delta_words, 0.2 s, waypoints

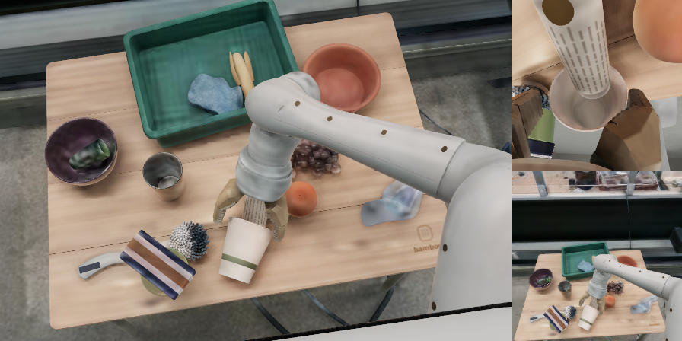R 2 1023 279, -25 85 -47, 94 10 -31, 123. Camera 1082, 0 93 36, 100 0 0

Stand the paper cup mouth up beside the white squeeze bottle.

R down 13 near 1 tipaway 0 close 6
